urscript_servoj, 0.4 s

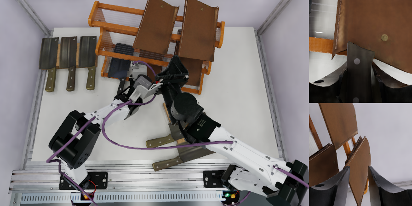R joints 51 83 64 20 37 -74, 368 -51 347, 97 26 1, 7 -30 95, 30. L joints -36 114 64 8 -25 -21, 426 65 25, 79 -8 -60, -8 -100 2, 29. Camera 56 15 885, 31 -2 -95, -1 -100 1
servoj([0.8984, 1.4429, 1.1213, 0.3451, 0.6376, -1.2865]) # right
rq_move(173) # right
servoj([-0.6364, 1.9814, 1.1238, 0.1384, -0.4294, -0.3608]) # left
rq_move(175) # left

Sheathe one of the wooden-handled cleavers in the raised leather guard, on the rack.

servoj([-0.6387, 1.9857, 1.1156, 0.1265, -0.3775, -0.3536]) # left
rq_move(255) # left
